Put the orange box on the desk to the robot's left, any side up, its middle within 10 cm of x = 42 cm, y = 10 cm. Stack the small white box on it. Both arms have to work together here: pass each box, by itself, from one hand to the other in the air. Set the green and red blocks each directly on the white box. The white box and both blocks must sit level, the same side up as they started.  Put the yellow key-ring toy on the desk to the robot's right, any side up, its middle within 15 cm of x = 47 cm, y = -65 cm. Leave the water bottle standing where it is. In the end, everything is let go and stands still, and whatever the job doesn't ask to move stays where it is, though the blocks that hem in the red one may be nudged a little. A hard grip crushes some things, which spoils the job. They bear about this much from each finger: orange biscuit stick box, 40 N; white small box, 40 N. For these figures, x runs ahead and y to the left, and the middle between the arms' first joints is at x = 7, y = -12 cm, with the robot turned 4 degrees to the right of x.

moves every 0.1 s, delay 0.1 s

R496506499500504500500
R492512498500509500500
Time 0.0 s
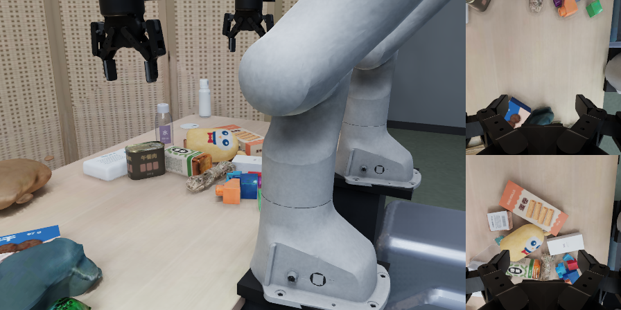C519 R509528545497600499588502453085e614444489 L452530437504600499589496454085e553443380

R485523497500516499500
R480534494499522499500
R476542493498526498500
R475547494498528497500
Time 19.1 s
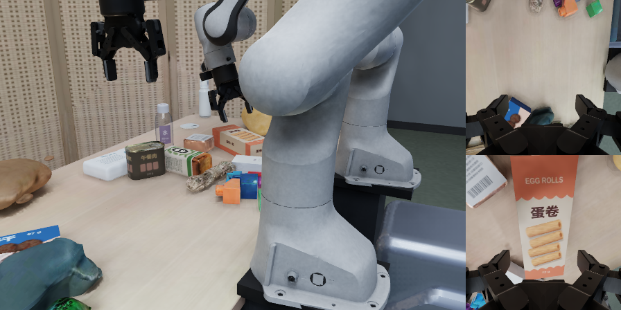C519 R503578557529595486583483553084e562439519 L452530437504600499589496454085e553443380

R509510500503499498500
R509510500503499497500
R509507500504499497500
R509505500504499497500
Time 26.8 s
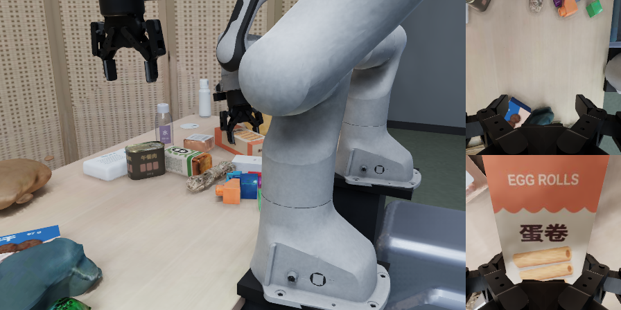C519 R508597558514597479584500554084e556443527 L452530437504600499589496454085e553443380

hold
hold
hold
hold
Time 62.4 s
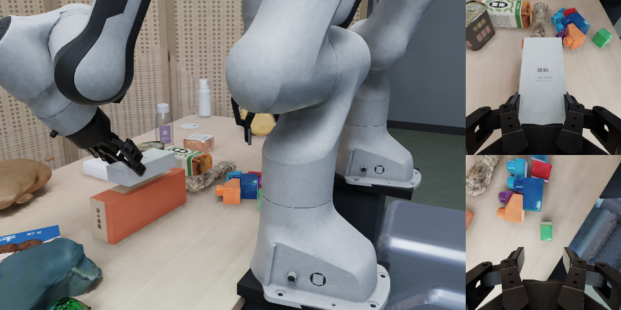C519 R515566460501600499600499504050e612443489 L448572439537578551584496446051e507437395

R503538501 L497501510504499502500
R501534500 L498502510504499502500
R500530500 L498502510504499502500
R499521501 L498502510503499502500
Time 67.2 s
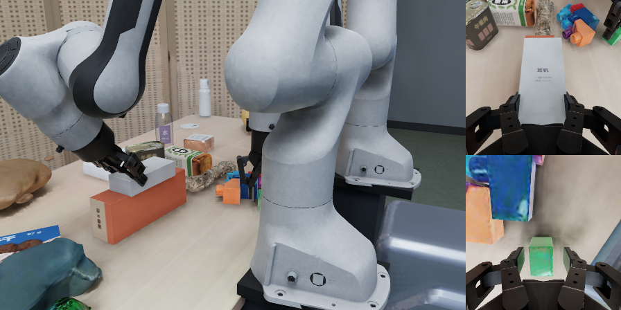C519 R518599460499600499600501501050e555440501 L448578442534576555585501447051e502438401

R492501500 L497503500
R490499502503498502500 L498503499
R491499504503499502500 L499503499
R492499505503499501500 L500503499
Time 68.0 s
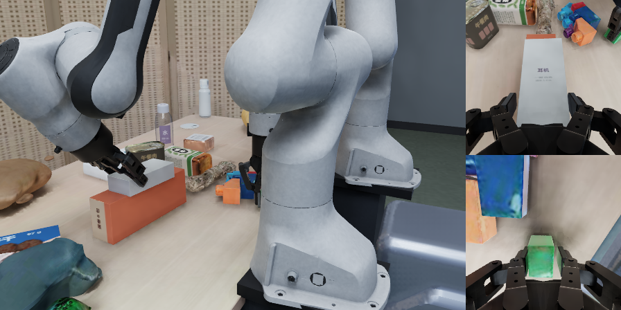C519 R518600458501600498600499501030e552442502 L447579442534577554584500446072e501439402

R492499506503499501474 L500499500500499500507
R492499506503499501474 L500497501
R492499506503499501474 L501496501
R494499505 L501496501
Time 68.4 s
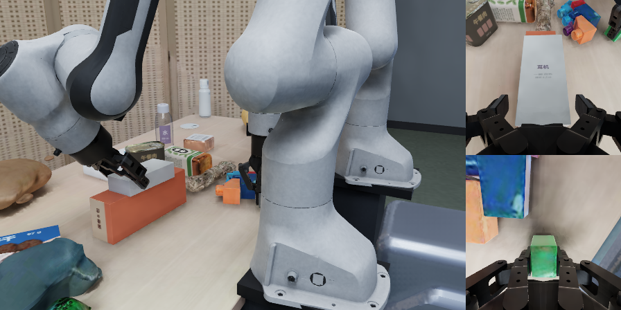C519 R517600459501600498600499501026e552442502 L447580441534577554584500447085e500439403

R496499504 L501496501
R499500502 L501496501
R500500502 L501496501
L501496501
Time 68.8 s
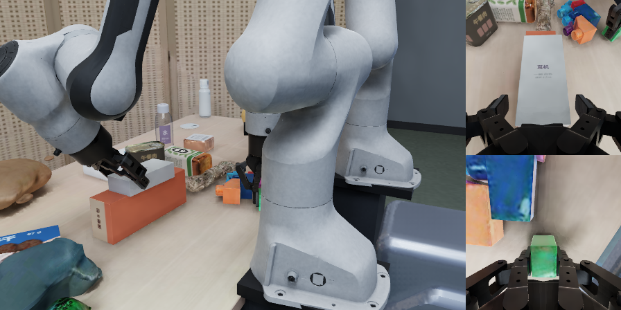C519 R516600459500600499600500501026e552442502 L447580441534577554584500447085e500439403

R500487501 L497487496
R500474501 L494477490
R500455503e624484442 L490466483
R501438510503499502490e661489438 L488455475
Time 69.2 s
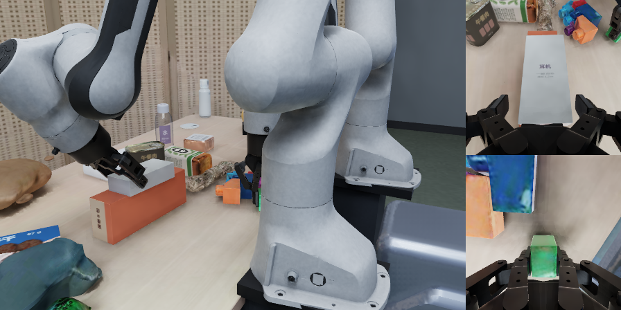C519 R515598456503600497600497500026e557440499 L445578441533577554585500447085e502438401

R504420516504498504490e691500442 L488448466497500502500
R506426514502498505490e677504450 L493457472497500502500
R507409505500498506490e688518463 L494456469494500504500
R506420497497497508490e659522476 L501469478495501502500
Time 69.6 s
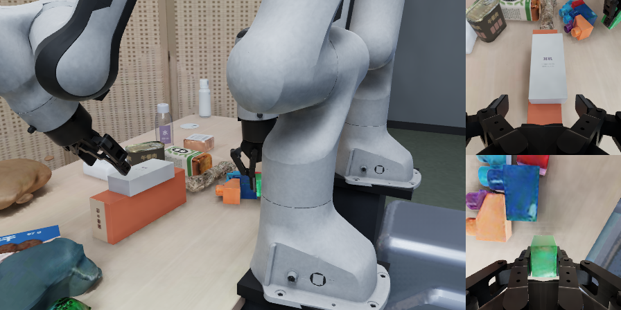C519 R515590461507600503600493499026e575438492 L439569434531580552585501447085e507437394

R497423494497499509490e630526487 L502473475492501503500
R489433497498501508490 L502477472489501505500
R483445503499504505490 L501477468486501506500
R486466504497504502490 L501480474489500506500
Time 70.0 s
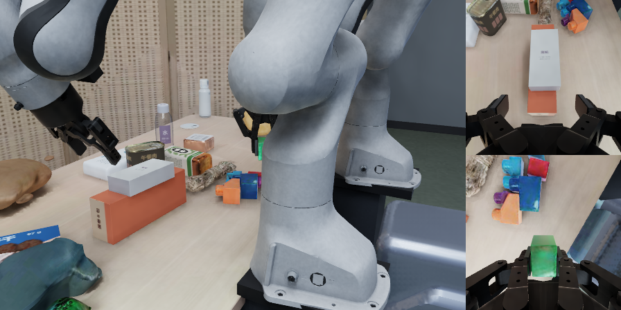C519 R515567458501600502600499501026e610443486 L437562427528585545584500446085e514436387

R476478502497507500490 L500480474489500507500
R467487502498510499490 L500480471487500508500
R457489502499512498490 L499480467485500509500
R464493500500510498490 L501483473488499508500
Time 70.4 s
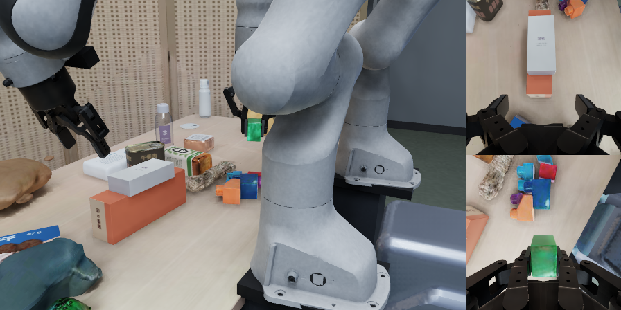C519 R506557459497600500600503493026e613444484 L434556420522592533584500446085e521437384

R461499496500511497490 L501483473488499508500
R460503494500512497490 L502483470487499509500
R454505492499513497490 L501482466485500509500
R461505493499511498490 L502485471488500508500
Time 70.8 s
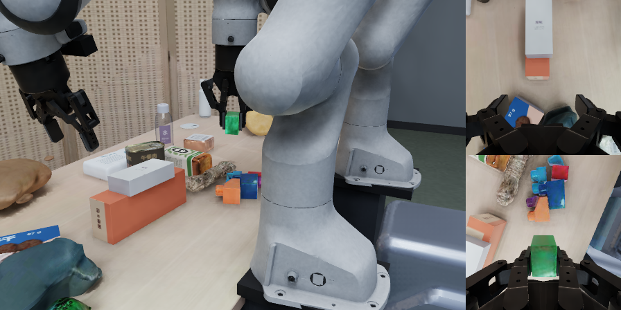C519 R497555459498600502599502483026e603442482 L432552414516596525584500446085e526437382

R458505492498511498490 L502484471488499508500
R455505492498512499490 L502484470487499509500
R451505491498513499490 L501483467485499509500
R459505490497510499490 L503485472488499508500
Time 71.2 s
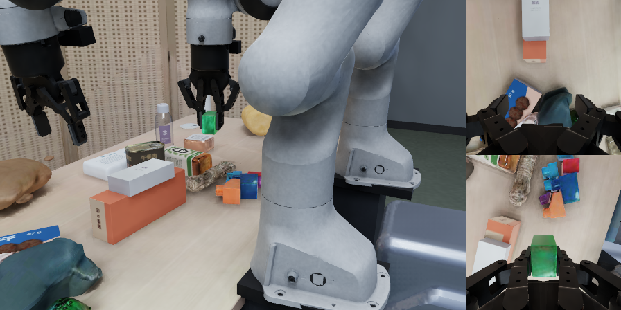C519 R485555459499600503596502472026e589439483 L429548408510599514584500445085e531437381

R458505489496511499490 L504487476489499507500
R456505489496511499490 L505490477490499506500
R452504488497513499490 L505491477490499506500
R461504486495510499490 L506493480492499505500
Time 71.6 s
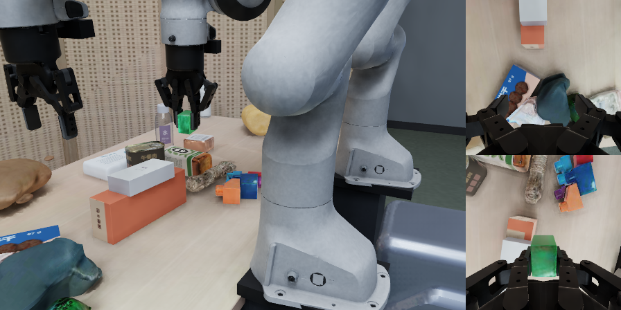C519 R473555459498600506592504462026e575438489 L428545403504600506583500445085e535438381

R463509483492510498490 L506495484494499504500
R467513484492509497490 L507496487495499503500
R471515485494509497490 L508498488496499503500
R477516485494507497490 L508498488496499503500
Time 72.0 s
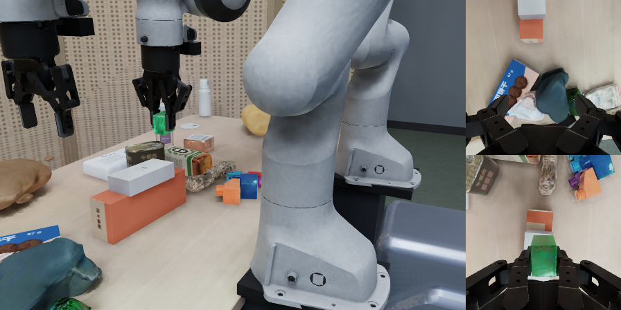C519 R461555458497600504588505452026e558439503 L427543402503600503583500445085e536438382

R483514486496505497490 L508498488496498503500
R491513488497503497490 L508498488496498503500
R496512489499502498490 L508498488496499503500
R499511491 L508498488496499503500
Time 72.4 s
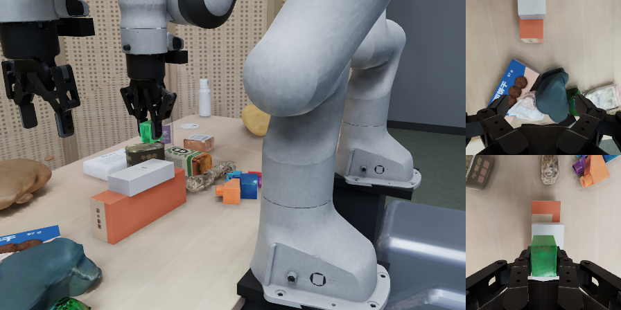C519 R455560457499600500585501447026e547444511 L427544402503600503583500445085e536438382

R500512492 L508497488496499503500
R500512492 L508497488496499503500
R499512492 L508497488496499502500
R499511492 L508498488496499502500
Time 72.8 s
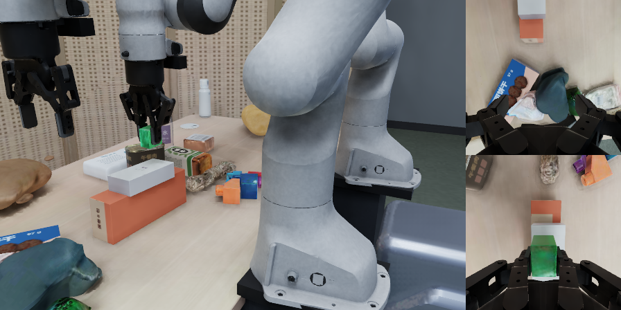C519 R455563457500600502585501447026e545445512 L427543402502600503583500445085e536438381

R499509491 L508498488496499502500
R499506491 L508498488496499502500
R498504491 L508498488496499502500
R498503491 L508498488496499502500
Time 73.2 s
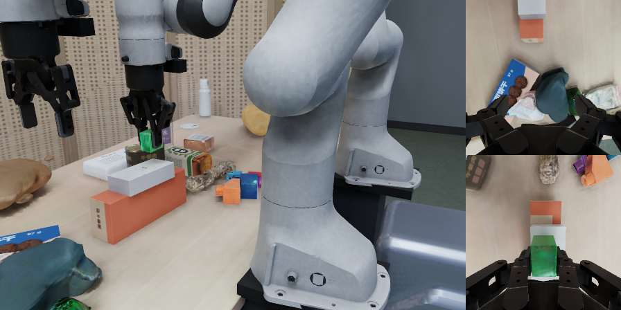C519 R455564457501600502584501447026e544446512 L427543402502600503583500445085e537438381

R498503491 L507498490497499502500
R499503491 L506497494
R499503491 L504498497
R499503492 L502499499
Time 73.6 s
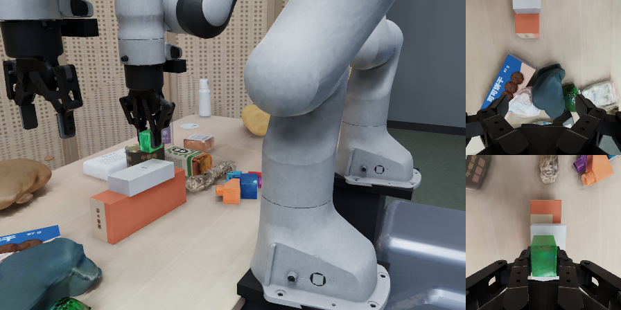C519 R455564456500600502585501447026e543446512 L429543399501600501584500446085e539439381

R499503494
R499502495
R499502495
R499502495
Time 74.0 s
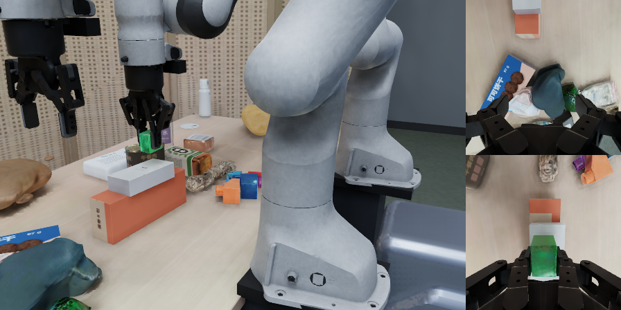C519 R455564456500600502585501447026e543446512 L429543399500600500584500446085e540439380

R499502495
R499502495
R499502495
R500502496
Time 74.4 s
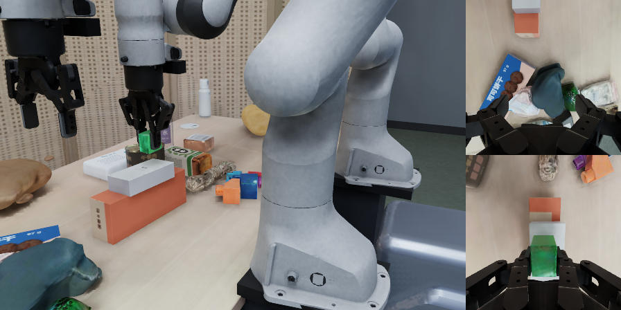C519 R454564455500600501585501447026e543446512 L429543399500600500584500446085e540439380

R500501498
hold
hold
hold
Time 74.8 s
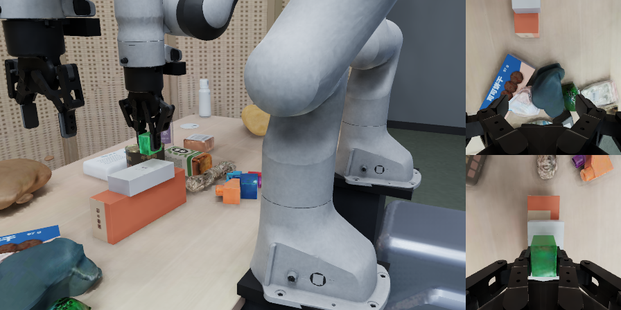C519 R455565455500600500585500447026e542447513 L429543399500600500584500446085e540439380

R499505499
R500511497
R500516496
R501519496
R502518497
